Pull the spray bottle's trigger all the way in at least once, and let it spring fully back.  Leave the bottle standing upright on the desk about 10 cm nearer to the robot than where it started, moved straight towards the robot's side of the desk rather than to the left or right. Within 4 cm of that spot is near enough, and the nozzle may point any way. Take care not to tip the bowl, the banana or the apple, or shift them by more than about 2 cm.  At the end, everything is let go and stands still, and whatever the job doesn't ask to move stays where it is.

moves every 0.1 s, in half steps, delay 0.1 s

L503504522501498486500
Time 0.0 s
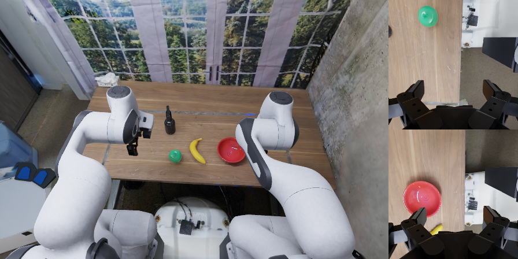C556 R571715370502600503495503400085e563634249 L444716375498600502496502400085e439633257

L504508544501498474500
L504514566500498466500
L506516572500498466500
L509512558503498474500
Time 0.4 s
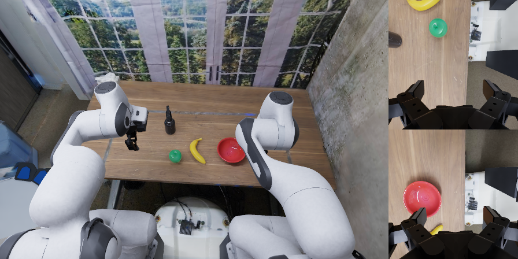C556 R571715370502600503495503400085e563634249 L445718386519598503499503400085e437630266

L505516554501498476500
L509518562501498474500
L506522572500498472500
L504526572501498474500
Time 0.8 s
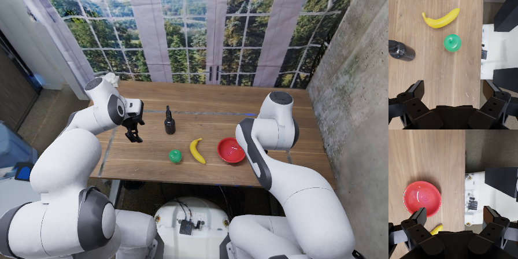C556 R571715370502600503495503400085e563634249 L446722398536593504502503400085e435627281

L508522568502498472500
L506524566502498472500
L506530568500498472500
L508530568500498472500
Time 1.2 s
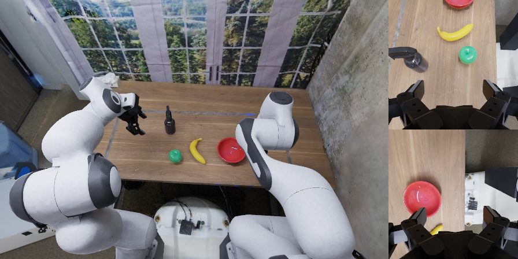C556 R571715370502600503495503400085e563634249 L447727411553584505505504400085e435626299

L508530566503498474500
L506532562503498474500
L506534562500498472500
L504534564500498472500
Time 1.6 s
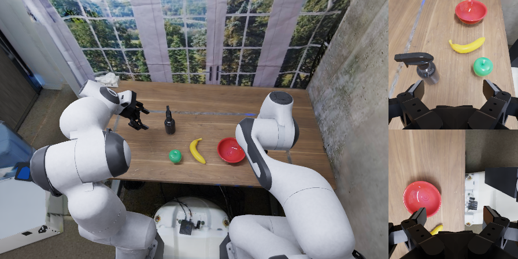C556 R571715370502600503495503400085e563634249 L449734423568573507507503400085e437630318

L504538564502498472500
L507538560502498472500
L507540558502498472500
L505542554502498472500
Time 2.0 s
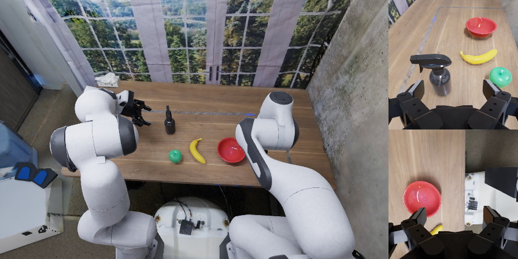C556 R571715370502600503495503400085e563634249 L450743435581557509510502401085e436639336

L507536546503496474500
L504530536501498476500
L503518524501498484500
L503514520501498486500
